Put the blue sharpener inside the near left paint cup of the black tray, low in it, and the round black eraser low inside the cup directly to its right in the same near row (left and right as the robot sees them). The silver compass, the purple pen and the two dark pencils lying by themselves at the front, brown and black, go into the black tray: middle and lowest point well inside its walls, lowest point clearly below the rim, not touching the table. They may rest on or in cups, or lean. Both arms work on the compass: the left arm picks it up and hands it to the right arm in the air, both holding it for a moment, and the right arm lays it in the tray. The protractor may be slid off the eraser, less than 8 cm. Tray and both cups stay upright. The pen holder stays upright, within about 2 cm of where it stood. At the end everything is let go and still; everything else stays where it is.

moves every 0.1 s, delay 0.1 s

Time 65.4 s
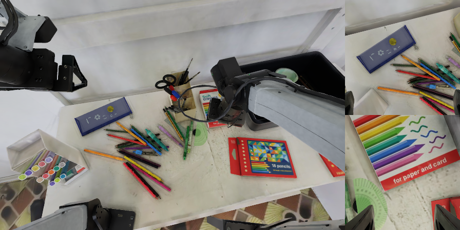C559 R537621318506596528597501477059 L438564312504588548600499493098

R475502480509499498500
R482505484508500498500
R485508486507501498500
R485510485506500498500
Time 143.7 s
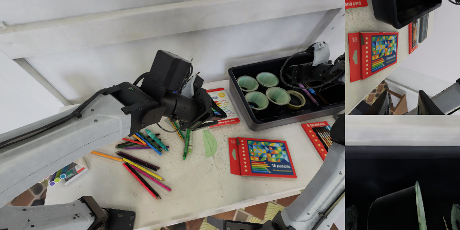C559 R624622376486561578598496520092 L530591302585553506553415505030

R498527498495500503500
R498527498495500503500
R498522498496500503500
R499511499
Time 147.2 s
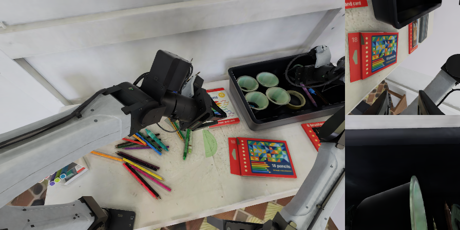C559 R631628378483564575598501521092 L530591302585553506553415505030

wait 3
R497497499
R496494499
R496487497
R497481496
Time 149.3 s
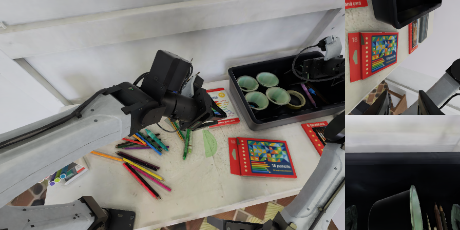C559 R631618377485563576598499521092 L530591302585553506553415505030

R500512499
R499512499
R499512499
R499512499
R499511499
R499510499
R499510499
R500508499
R500505500
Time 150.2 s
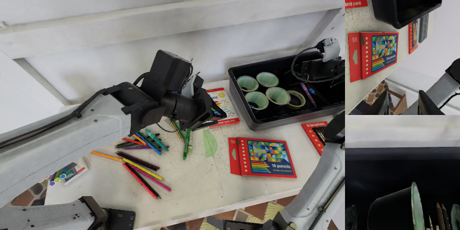C559 R631620377484564575598500521092 L530591302585553506553415505030

hold
R500498501
R501498501
R501498500
R500498501
R500497501
R500498500
R501498500
R501498500
R500498500
R497498499500500500464
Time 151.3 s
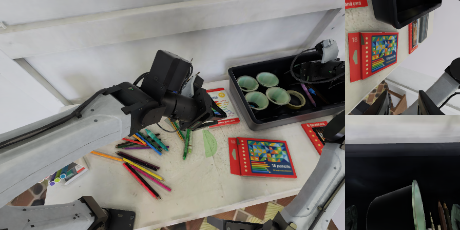C559 R631621377484564575598500521092 L530591302585553506553415505030

R494498499500500500464
R491497497500501501468
R488489498500501500484
R487484497500501499492
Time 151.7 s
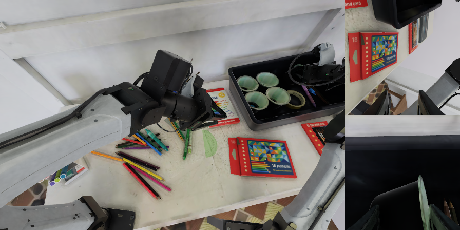C559 R630624376482564575598501522045 L530591302585553506553415505030

R489484497
R491484498
R489484499
R487483500
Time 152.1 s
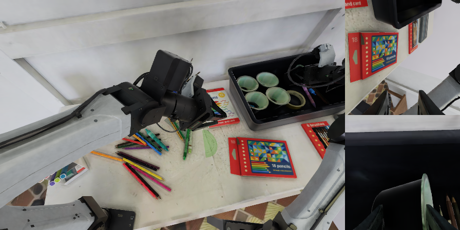C559 R629624375483564575598501521041 L530591302585553506553415505030

R486483500
R485482501
R483481502
R486481502
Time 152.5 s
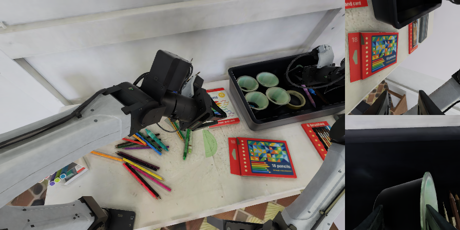C559 R628624374484565574598501520041 L530591302585553506553415505030

R488480503
R491479503
R492478503
R492478503
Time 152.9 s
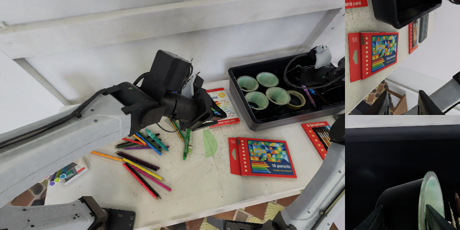C559 R627625374483565574598502520041 L530591302585553506553415505030

R492478503
R493479503
R495482502
R497490501
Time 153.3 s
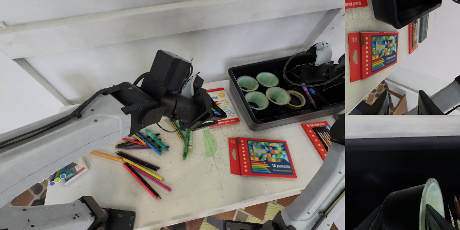C559 R625621374485565575598500520041 L530591302585553506553415505030

hold
R499504499
R499504499
R500503500
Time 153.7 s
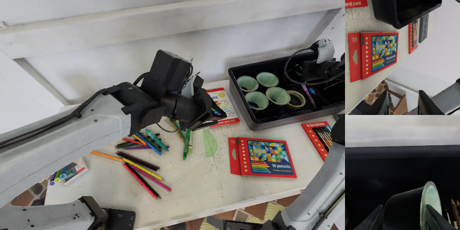C559 R625619374485564575598499520041 L530591302585553506553415505030

hold
hold
R497501500500500500488
R494500500500500500488
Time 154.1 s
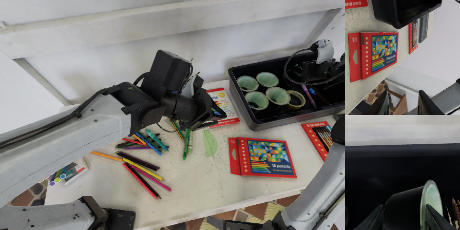C559 R625619374485564575598500520037 L530591302585553506553415505030

R490500500500500500488
R488496500501500500493
R488492501
R490492500
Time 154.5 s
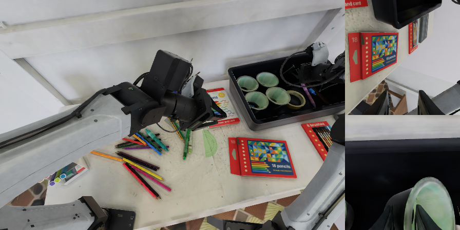C559 R621621374484565575598501521023 L530591302585553506553415505030

R491495500
R491498499
R492500499
R492500499
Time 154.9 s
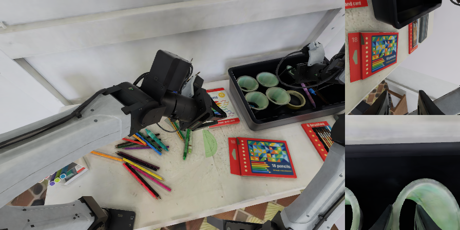C559 R618621374483564575598501521023 L530591302585553506553415505030

R496498499
R496498499
R496498499
R496498499
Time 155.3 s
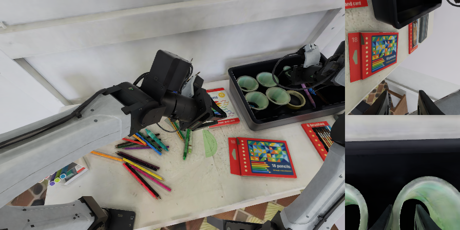C559 R615623373483564575598501521023 L530591302585553506553415505030

R495499500
R495499500
R497498500
R499497500
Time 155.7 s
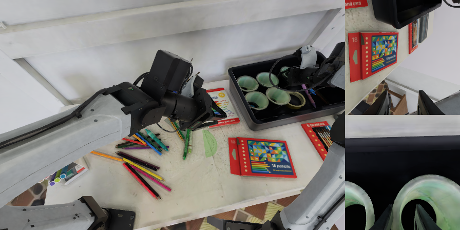C559 R613624373483564575598501521023 L530591302585553506553415505030

R501495500
R502494500
R502494500
R502494500
R501495500
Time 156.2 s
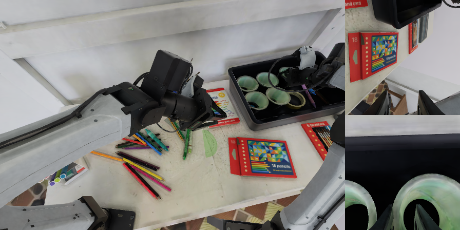C559 R613624373484564575598501520023 L530591302585553506553415505030

R501497500
hold
hold
hold
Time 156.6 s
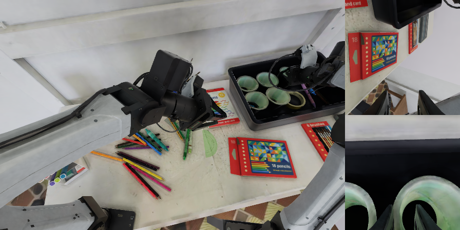C559 R613623373485564575598500520023 L530591302585553506553415505030

R497500500
R495500499
R495493499
R496486499
R498479499
R499475498
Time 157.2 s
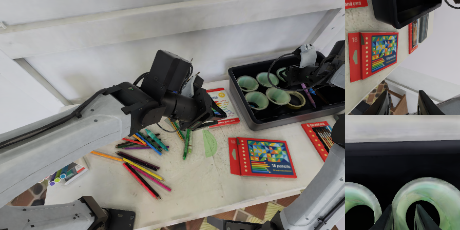C559 R612621372485564575598500520023 L530591302585553506553415505030

R500464496
R502453495501500499500
R505448486497500497500
R508449478493501494500
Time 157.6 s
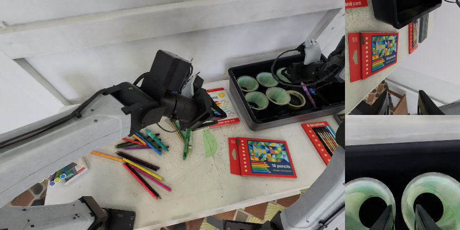C559 R609615368483568571598505520023 L530591302585553506553415505030

R510460471490501492500
R511471472490500491500
R513481478491500492500
R515486481493501492500
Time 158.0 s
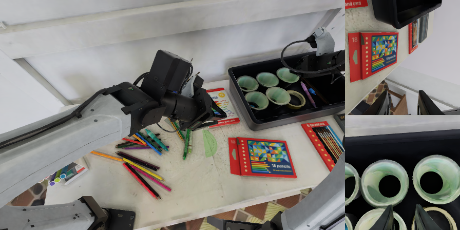C559 R607605358484579559598506519023 L530591302585553506553415505030

R516487484494501493500
R515487484494501494500
R515485488496501494500
R514488490498501495500
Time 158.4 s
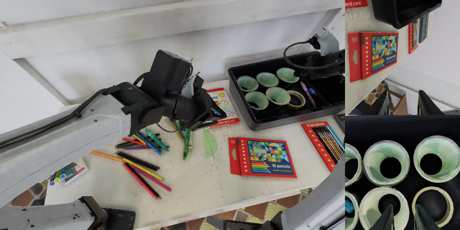C559 R608603352487585551598504518023 L530591302585553506553415505030

R513490492498501495500
R512490491498501496500
R512488491498500496500
R512488491499500496500
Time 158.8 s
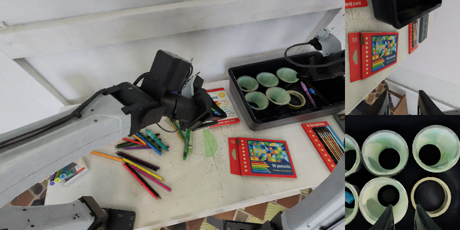C559 R608603349489588546598503518023 L530591302585553506553415505030

R513488494500500496500
R512490496501501497500
R511490498
R510491499
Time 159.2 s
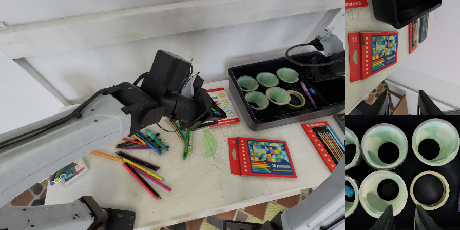C559 R609602347490589544598502518023 L530591302585553506553415505030

R510491499
R510491499
R509492500
R505495500
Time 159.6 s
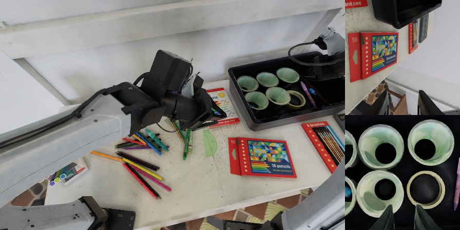C559 R611600347492589545599501517023 L530591302585553506553415505030

hold
hold
hold
hold
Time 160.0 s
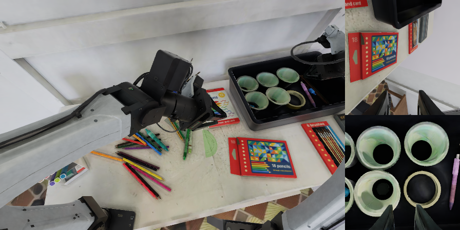C559 R611599347492589546599500517023 L530591302585553506553415505030

hold
hold
hold
hold
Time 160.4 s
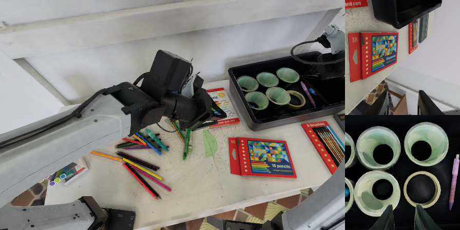C559 R611599347493589546599500517023 L530591302585553506553415505030

hold
hold
hold
hold
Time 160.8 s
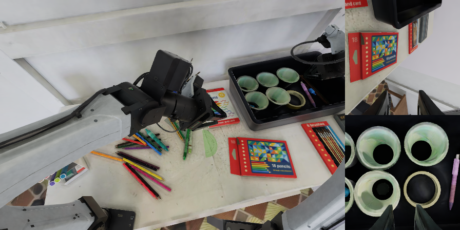C559 R611599347492589546599500517023 L530591302585553506553415505030

hold
hold
hold
hold
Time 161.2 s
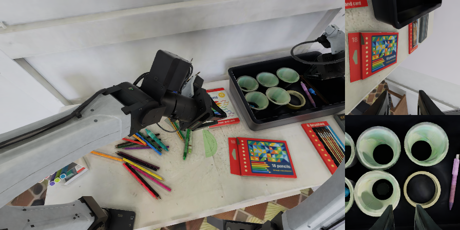C559 R611599347492589546599500517023 L530591302585553506553415505030

done
